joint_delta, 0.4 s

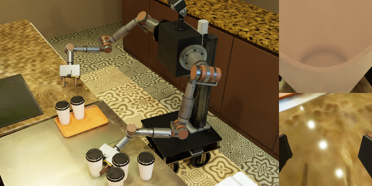R joints -42 68 88 -52 60 85 -69, 807 -233 94, 23 66 -71, 95 -32 1, 72. L joints -103 -80 97 -84 -123 -49 107, 832 544 24, 86 47 -19, 47 -88 0, 68. Torso joints 465. Base. Camera 1062 1734 1338, -31 -77 -56, -93 37 0

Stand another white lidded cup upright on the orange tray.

R500500500500500500500501 L500507500466467481538497 B500500500
